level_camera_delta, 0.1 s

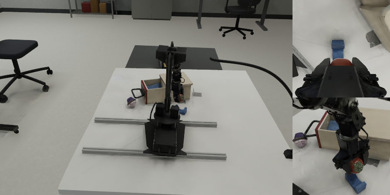R 165 646 1051, 16 99 -2, 47 -6 88, 39. Camera 725, 0 52 85, 100 0 0

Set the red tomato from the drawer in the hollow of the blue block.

R504508496498500500494
